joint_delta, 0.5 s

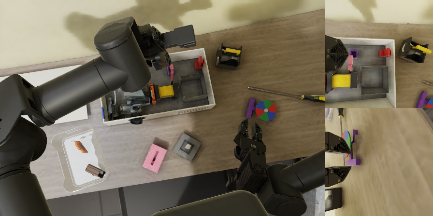R joints 122 -126 -40 -128 116 59 102, 257 -265 54, 61 -35 -71, 50 87 0, 24. L joints -77 23 -83 -98 24 67 -48, 482 -23 165, 7 -32 -95, -100 -1 -7, 0. Camera 202 34 990, 16 -3 -99, -16 -99 0

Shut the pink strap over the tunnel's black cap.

R500500500500500500500499 L510481500545489463505500
